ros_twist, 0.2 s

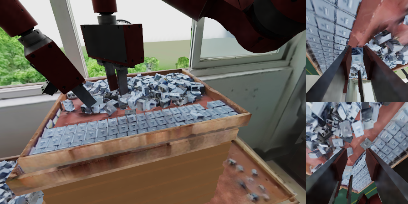R 447 4 65, 1 -1 -100, -80 -61 0, 33. L 425 80 52, 18 -35 -92, 91 42 1, 19. Base. Head -14 30. Camera 85 -11 216, 85 -18 -49, -22 -97 -2

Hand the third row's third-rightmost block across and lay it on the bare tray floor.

right_twist: {linear: {x: 0.002, y: 0.001, z: 0.004}, angular: {x: 0.00, y: 0.00, z: 0.00}}
right_gripper: {position: 0.033}
left_twist: {linear: {x: 0.030, y: 0.127, z: -0.053}, angular: {x: -0.01, y: 0.01, z: -0.78}}
left_gripper: {position: 0.000}
cmd_vel: {linear: {x: 0.000, y: 0.000}, angular: {z: 0.00}}
head: {pan: 0.00, tilt: 0.00}
